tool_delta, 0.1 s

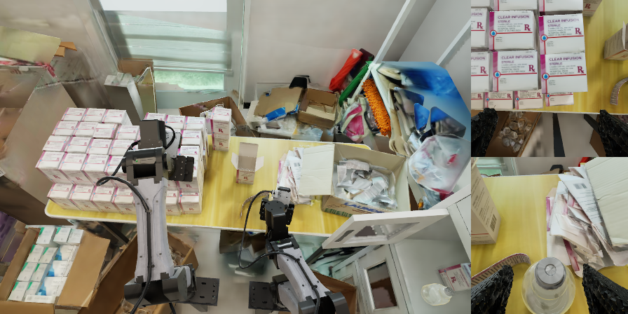R 171 879 397, 18 48 86, 98 -2 -20, 64. L -166 669 396, 1 88 47, 100 2 -6, 92. Camera 970, 2 84 55, 100 -2 0

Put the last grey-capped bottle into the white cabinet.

R498499508502500501501 L500500500500500500499
